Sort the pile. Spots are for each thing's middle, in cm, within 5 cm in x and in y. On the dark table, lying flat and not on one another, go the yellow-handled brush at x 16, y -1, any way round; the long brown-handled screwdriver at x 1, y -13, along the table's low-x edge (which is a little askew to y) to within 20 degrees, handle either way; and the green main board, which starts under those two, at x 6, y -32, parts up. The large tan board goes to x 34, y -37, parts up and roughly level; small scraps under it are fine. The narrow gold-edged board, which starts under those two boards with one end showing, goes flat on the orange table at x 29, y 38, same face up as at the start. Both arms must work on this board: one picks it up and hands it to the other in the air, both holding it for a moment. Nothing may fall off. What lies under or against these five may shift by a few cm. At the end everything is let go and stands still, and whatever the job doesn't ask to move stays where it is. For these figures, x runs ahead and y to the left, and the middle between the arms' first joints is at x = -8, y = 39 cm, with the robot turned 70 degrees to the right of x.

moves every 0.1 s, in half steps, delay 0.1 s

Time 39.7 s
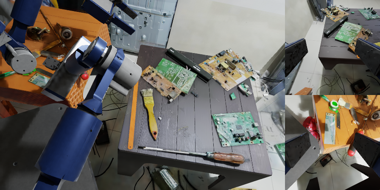C556 R439615340448576540538478590079e469574241 L496605399581558493492500400086e408603354

hold
hold
hold
hold
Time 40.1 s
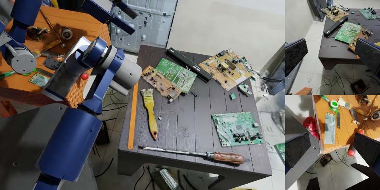C556 R439615340448576540538478590079e469574241 L496605399581558493492500400086e408603354

hold
hold
hold
hold
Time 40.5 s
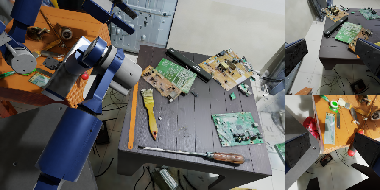C556 R439615340448576540538478590079e469574241 L496605399581558493492500400086e408603354

done
